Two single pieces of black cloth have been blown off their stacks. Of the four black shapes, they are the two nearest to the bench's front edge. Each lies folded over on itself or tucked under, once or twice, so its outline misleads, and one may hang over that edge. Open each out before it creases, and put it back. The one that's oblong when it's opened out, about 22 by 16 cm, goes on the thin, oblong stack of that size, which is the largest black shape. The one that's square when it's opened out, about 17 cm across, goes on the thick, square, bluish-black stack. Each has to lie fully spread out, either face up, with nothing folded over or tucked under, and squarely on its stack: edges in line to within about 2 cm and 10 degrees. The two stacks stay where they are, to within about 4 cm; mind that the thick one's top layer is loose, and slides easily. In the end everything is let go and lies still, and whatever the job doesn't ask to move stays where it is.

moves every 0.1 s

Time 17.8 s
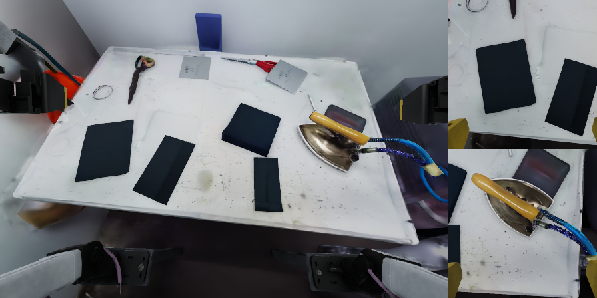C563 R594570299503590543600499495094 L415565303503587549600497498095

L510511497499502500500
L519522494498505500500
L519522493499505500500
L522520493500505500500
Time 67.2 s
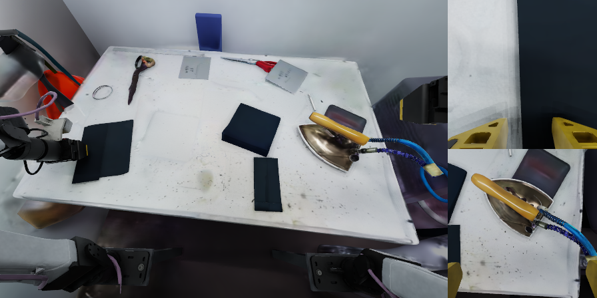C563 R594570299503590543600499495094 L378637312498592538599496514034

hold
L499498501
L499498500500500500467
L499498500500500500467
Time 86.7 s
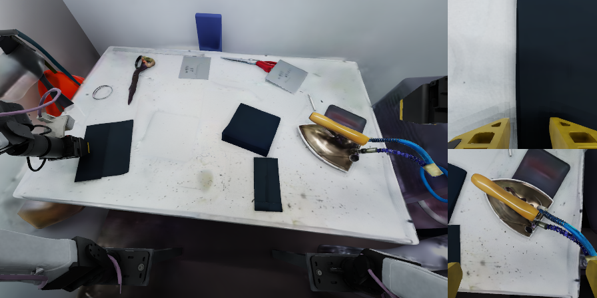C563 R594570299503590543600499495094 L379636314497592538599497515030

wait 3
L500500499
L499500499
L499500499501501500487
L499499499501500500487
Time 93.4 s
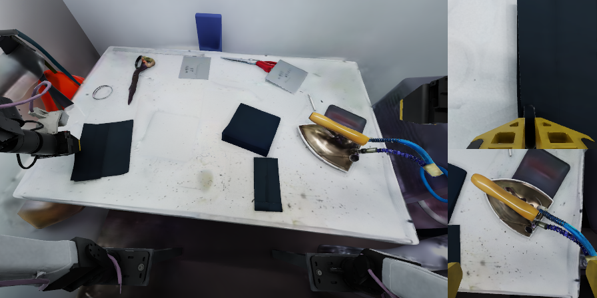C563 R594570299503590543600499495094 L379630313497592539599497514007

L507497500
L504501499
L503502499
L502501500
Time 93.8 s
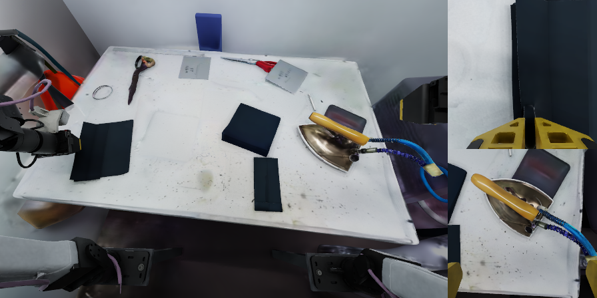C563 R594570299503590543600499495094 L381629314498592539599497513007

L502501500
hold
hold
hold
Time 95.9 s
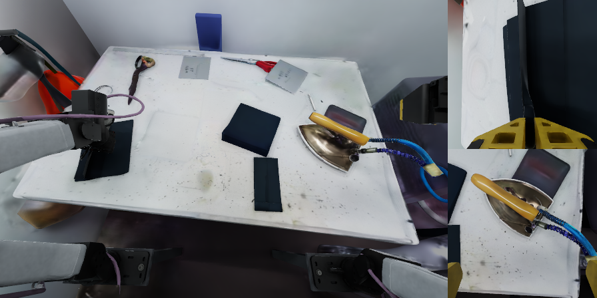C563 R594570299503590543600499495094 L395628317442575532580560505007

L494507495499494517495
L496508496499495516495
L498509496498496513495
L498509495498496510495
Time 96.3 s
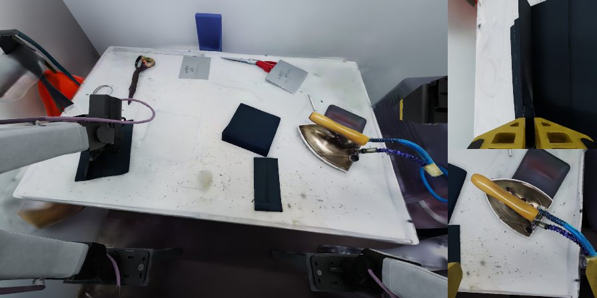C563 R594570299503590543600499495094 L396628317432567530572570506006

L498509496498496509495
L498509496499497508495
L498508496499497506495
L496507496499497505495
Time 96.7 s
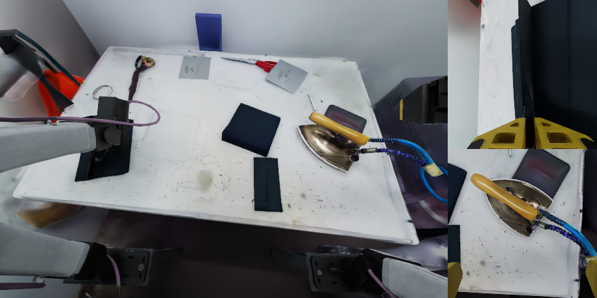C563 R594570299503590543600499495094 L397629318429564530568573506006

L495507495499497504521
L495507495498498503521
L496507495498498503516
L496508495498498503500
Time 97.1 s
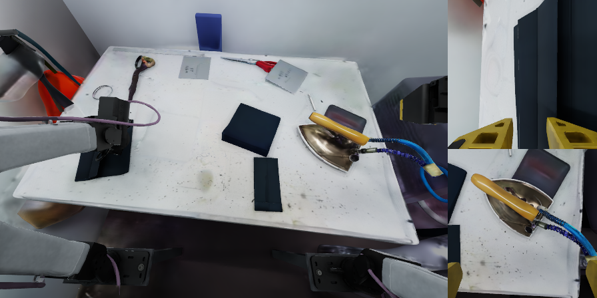C563 R594570299503590543600499495094 L396629317428563529567574507025

L497507495498498502500
L498505496
L499502498
hold
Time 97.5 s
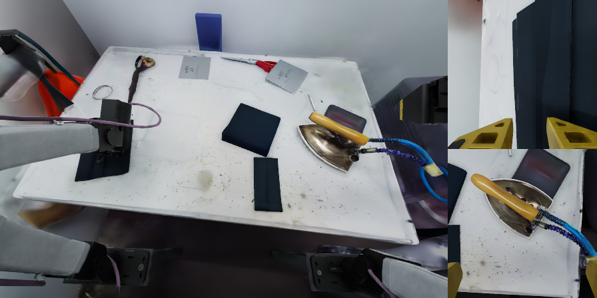C563 R594570299503590543600499495094 L396630316426562527566575507025

hold
hold
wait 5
L501495498501501495500
L502490497502501489500
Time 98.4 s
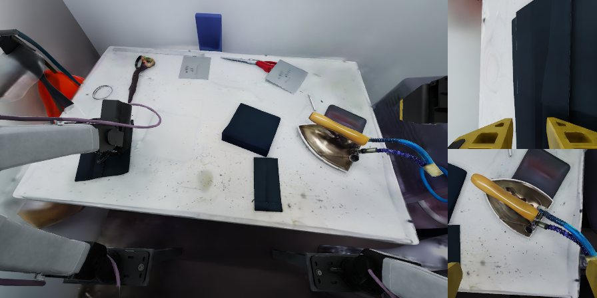C563 R594570299503590543600499495094 L396631316427563527567574507025

L503484495503501483507
L504478495504500478507
L505477496504500476507
L508479498504501474500
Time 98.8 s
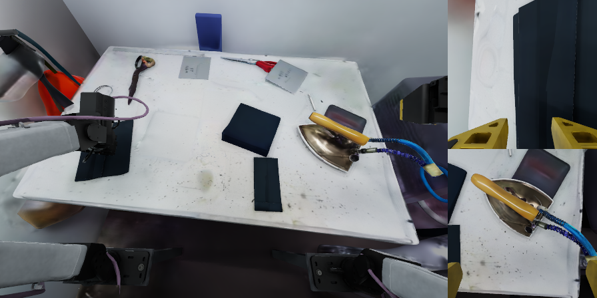C563 R594570299503590543600499495094 L395626314438573529578561510034

L510481497504502474506
L511482496504503474500
L511482497504503474505
L512481498505503474500
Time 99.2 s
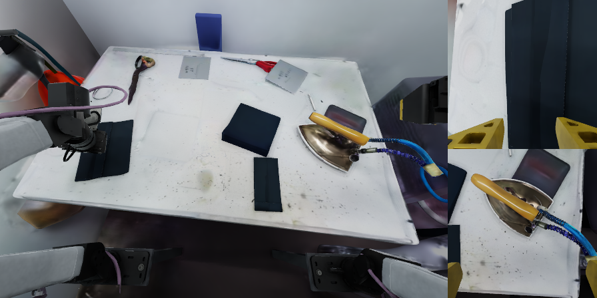C563 R594570299503590543600499495094 L396622312456585530590542513040

L512480499505503474505
L513479499506503474500
L513479499506503474506
L514479498507504475500
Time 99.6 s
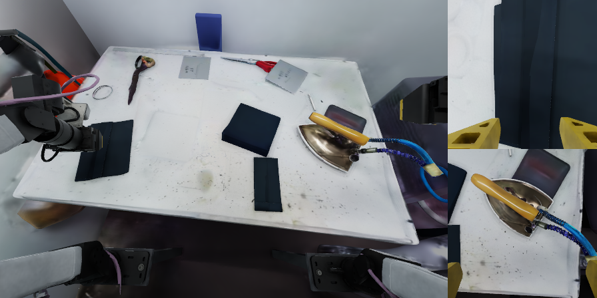C563 R594570299503590543600499495094 L396619310475591532596521516046

L514480499507504476505
L514480499507505477500
L513481502506505483500
L512483504506505489500
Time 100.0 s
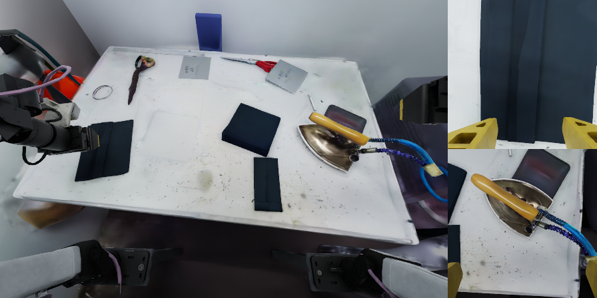C563 R594570299503590543600499495094 L398617309491594534598502519049

L511484505505505494500
L508485505505505496500
L506484505505504498500
L505484506506504498500
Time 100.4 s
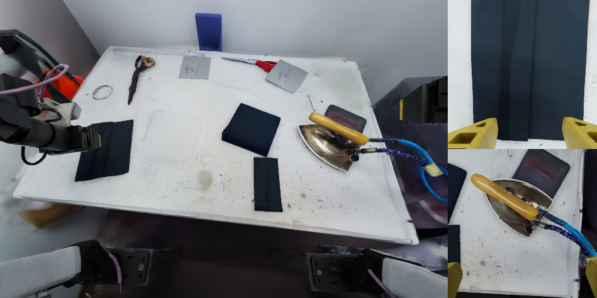C563 R594570299503590543600499495094 L399617309495594535599499517049

L503485505505503499500
L502490504503503499500
L501496502
hold
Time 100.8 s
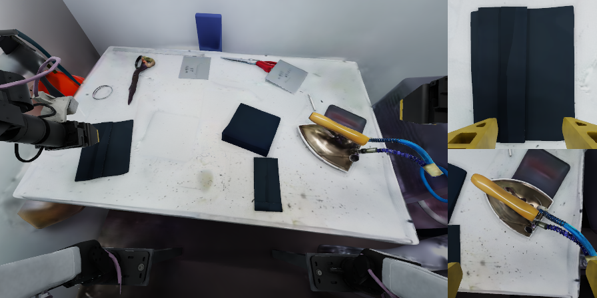C563 R594570299503590543600499495094 L400613310497592539599497514050

L499502499
L499502499
L499502499
L499502500
hold
L499502500
L500502500
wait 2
L497515507500501500493
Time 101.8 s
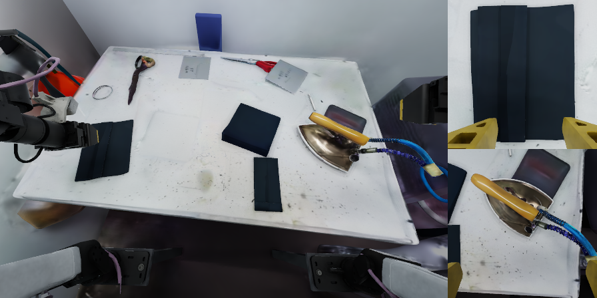C563 R594570299503590543600499495094 L400613310497592539599497514049

L494527515500502500493
L495527515500502500495
L496533514501503500494
L497532513502503501494
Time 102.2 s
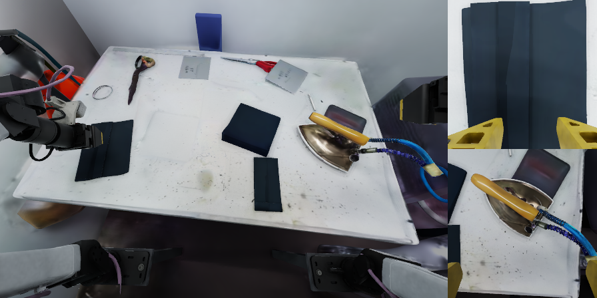C563 R594570299503590543600499495094 L399622314498593537599497512040

L497531513502503501500
L498529510502502500500
L498523508503502500500
L499520505503501500500
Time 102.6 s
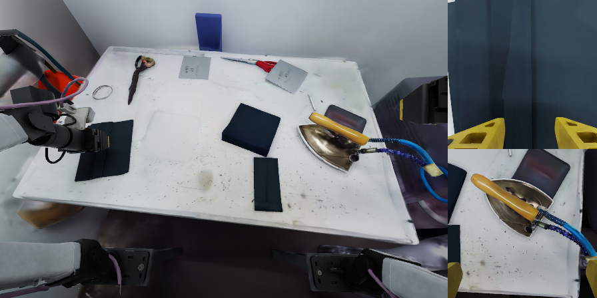C563 R594570299503590543600499495094 L398630316499593537599497511038

L500518504
L501516503
L501514502
L501514501
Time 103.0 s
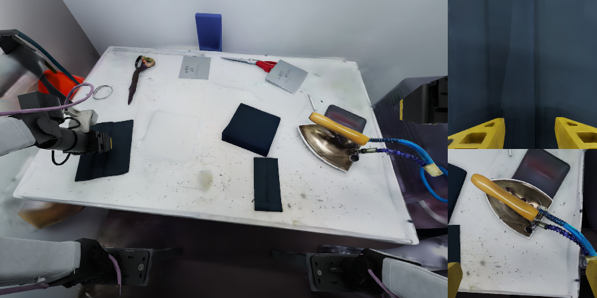C563 R594570299503590543600499495094 L397634317498592538599498510038

L502514500
L502515499
L502513499
L502510499
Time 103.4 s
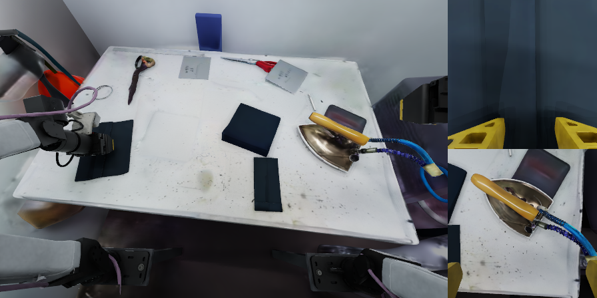C563 R594570299503590543600499495094 L397637317498592538599498510038

L502507499
L503506498
L503506497
L503506497
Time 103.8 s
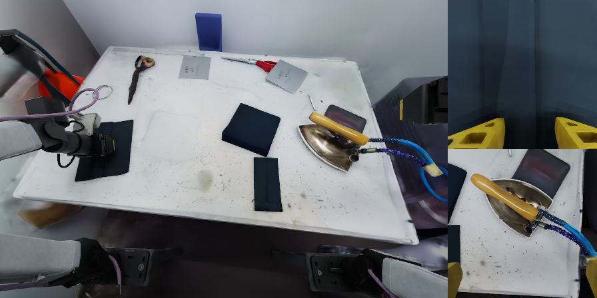C563 R594570299503590543600499495094 L397638317498592539599498510038

L502504499
hold
hold
hold
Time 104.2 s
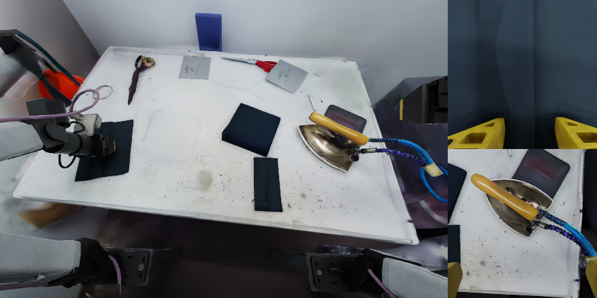C563 R594570299503590543600499495094 L398638317499592539599497510038

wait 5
L501502499
L501503499
L500503499
L500503499
L500503499
L501503499
L501503499
L501503498
L500502498
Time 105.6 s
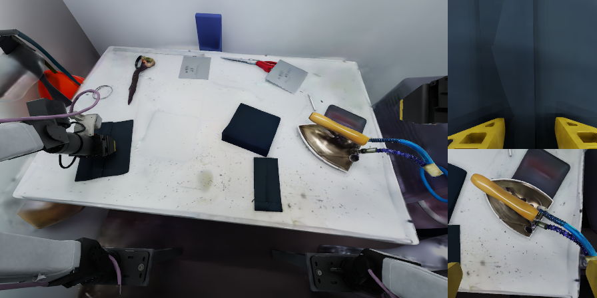C563 R594570299503590543600499495094 L398639317498592539599497510038

L500502499
L501502498
L501502499
L501502499
L500502498
L500502498
L501503499
L501505499
L501505499
L500504498
L500504498
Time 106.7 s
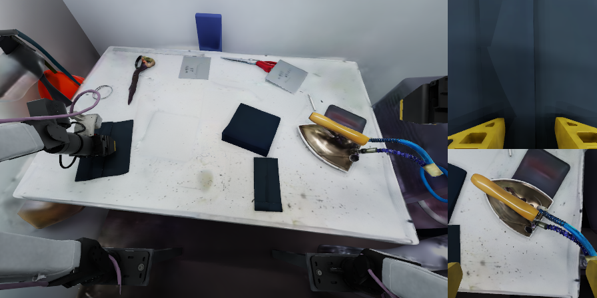C563 R594570299503590543600499495094 L397639317498592540599497510038

L500504498
L501504498
L501504498
L501504498
L501504498
L501504498
L501504498
L501504498
L500504497
L500504497
L500504497499500500463
L501504498499501500463
L503505496498501499484
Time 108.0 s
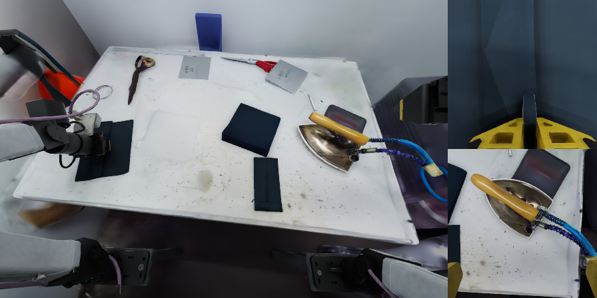C563 R594570299503590543600499495094 L397639318498591541599498510009

L502504495497500499493
L501504495497500499493
L501504495497500499493
L501504495
L502504495
L502504495
L502504495
L502504495
L502504495
L501504495
L501504495
L501504495
L502504495
L502504495
L502504495
L501504495
L501504495
L502504495
L499494496
L495483497
L495472498
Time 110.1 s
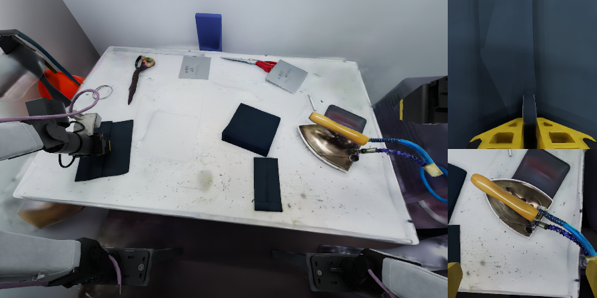C563 R594570299503590543600499495094 L397638317499592539600497509009

L496462499
L498454502
L499447506504500502493
L498453507506500503493
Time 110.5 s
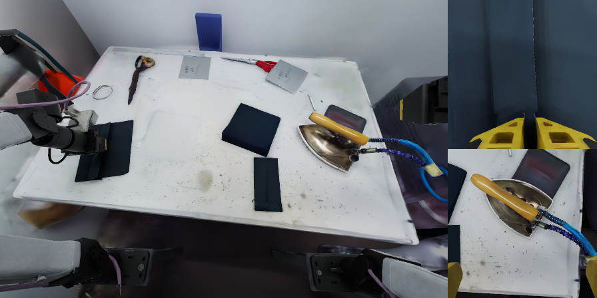C563 R594570299503590543600499495094 L398632316502594533599495509009

L497462508507499503493
L496472507506499503493
L496475508506499503493
L495474510507499503493
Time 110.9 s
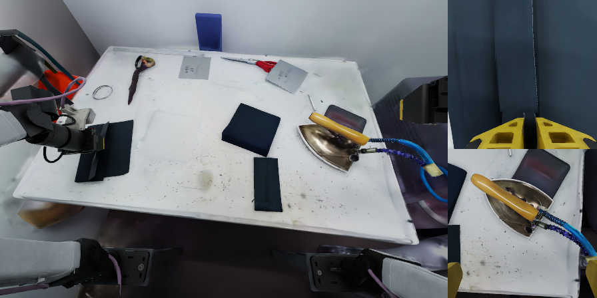C563 R594570299503590543600499495094 L398630315502595532599495509009

L494473511508499504493
L495475511507499503493
L496482508505499503493
L497493504
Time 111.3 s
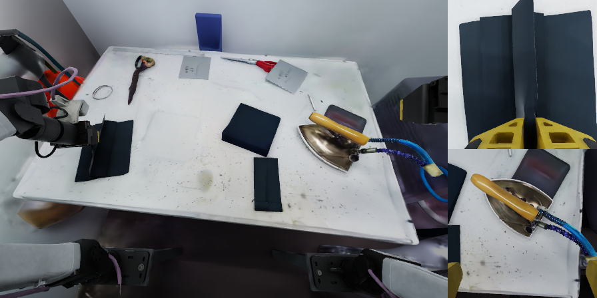C563 R594570299503590543600499495094 L397624318499592539600497509009

hold
L499502499
L500502499
L500502499
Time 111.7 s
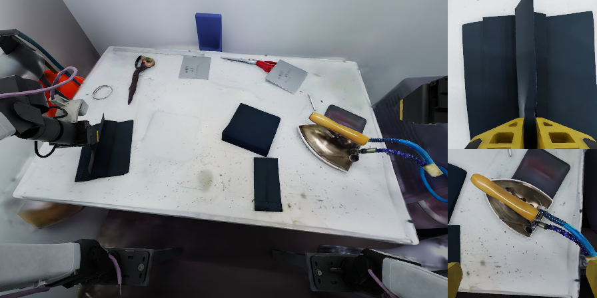C563 R594570299503590543600499495094 L396624318499592539600498510009

L501502499
L501502499
L501502500
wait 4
L495498498500499496493
L491493497501498493493
L488492497501498490493
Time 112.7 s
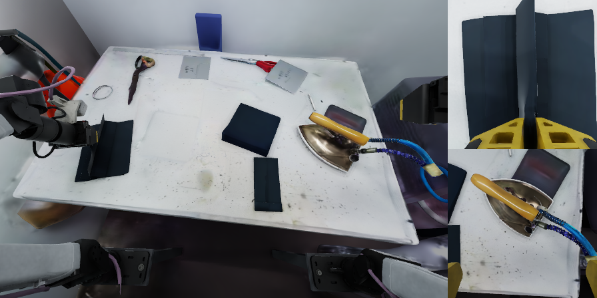C563 R594570299503590543600499495094 L396623317500592538599496511009

L486492499502498489493
L492495500502500490493
L496499500501502491493
L497499500501503491493
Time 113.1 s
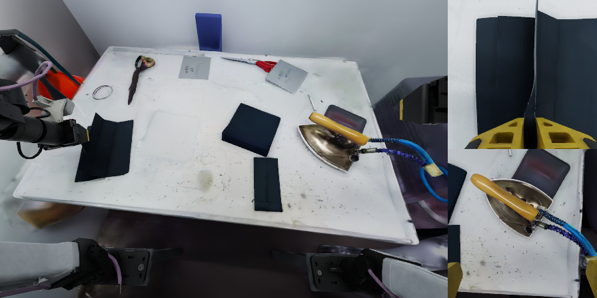C563 R594570299503590543600499495094 L392622316506592540598487515009

L495498501502502492493
L494498500502502492493
L494498500502502492493
L495498501502502492493
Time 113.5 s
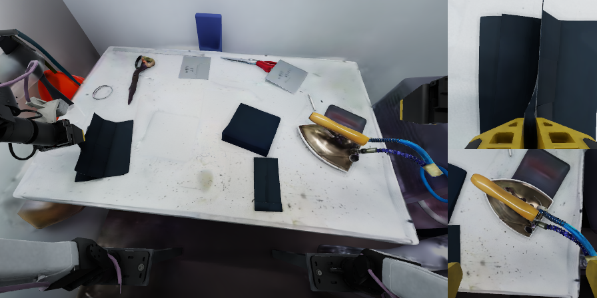C563 R594570299503590543600499495094 L389621316511591540597481517009

L497498502502502494493
L500499502502503496493
L502499502502503497493
L501499502502503498493
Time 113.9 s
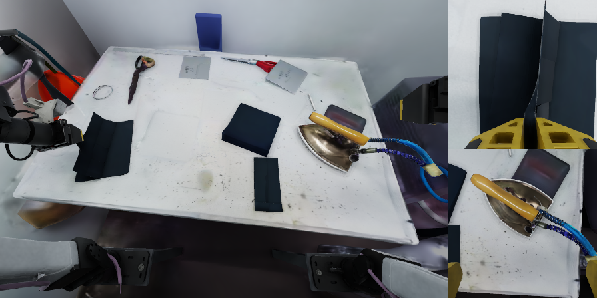C563 R594570299503590543600499495094 L389621316514590541596478516009

L500499502502502498493
L500499501501502498493
hold
hold
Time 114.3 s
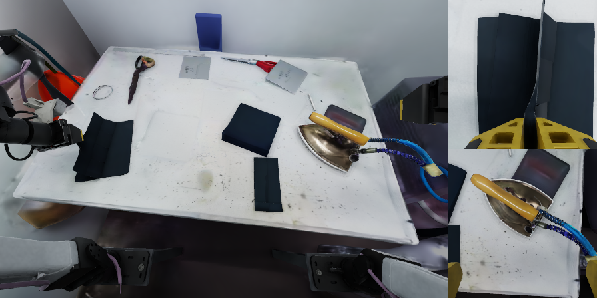C563 R594570299503590543600499495094 L389621316515590541596477515009

hold
hold
hold
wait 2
L509499501500502504493
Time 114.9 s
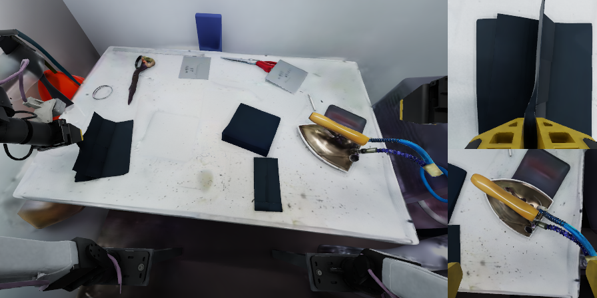C563 R594570299503590543600499495094 L389621316516590542596476514009

L518499502499503508493
L524498501498504513493
L527497500499504516493
L525496498500501516493
